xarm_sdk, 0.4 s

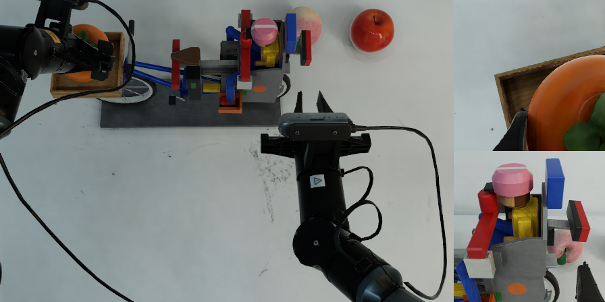R 431 -117 218, 96 3 -26, 3 -100 0, 22. L 519 221 193, 49 -11 -87, -23 -97 -1, 79. Camera 96 -8 934, 34 1 -94, 2 -100 0
right.set_servo_cartesian([431.5, -117.3, 218.2, 179.6, -74.6, 1.9])
right.set_gripper_position(184)
left.set_servo_cartesian([519.3, 220.7, 192.5, -179.6, -29.9, -13.5])
left.set_gripper_position(670)

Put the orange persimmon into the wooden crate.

right.set_servo_cartesian([431.5, -117.5, 218.2, 179.7, -74.5, 1.9])
right.set_gripper_position(175)
left.set_servo_cartesian([519.2, 220.6, 181.6, -179.6, -30.2, -13.5])
left.set_gripper_position(625)
